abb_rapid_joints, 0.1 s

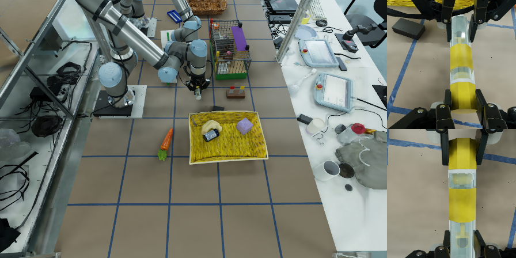R joints 74 -85 127 -133 -90 -115, 450 -357 84, 0 0 -100, 99 15 0, 30. L joints -125 -130 -103 -6 59 37, 435 -258 76, 8 -69 -72, -99 -14 3, 30. Camera 428 -1120 979, 0 50 -87, 100 0 0
T_ROB_R: MoveAbsJ [74.5,-84.7,126.8,-133.4,-90.0,-114.6], vmax, fine, tool0;
T_ROB_R: g_MoveTo 30.2;
T_ROB_L: MoveAbsJ [-125.3,-129.5,-102.6,-5.5,58.7,37.0], vmax, fine, tool0;
T_ROB_L: g_MoveTo 30.4;

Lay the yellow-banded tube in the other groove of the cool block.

T_ROB_R: MoveAbsJ [74.5,-84.7,126.8,-133.4,-89.9,-114.6], vmax, fine, tool0;
T_ROB_R: g_MoveTo 0.0;
T_ROB_L: MoveAbsJ [-125.1,-128.7,-103.3,-5.4,58.8,37.3], vmax, fine, tool0;
T_ROB_L: g_MoveTo 54.1;
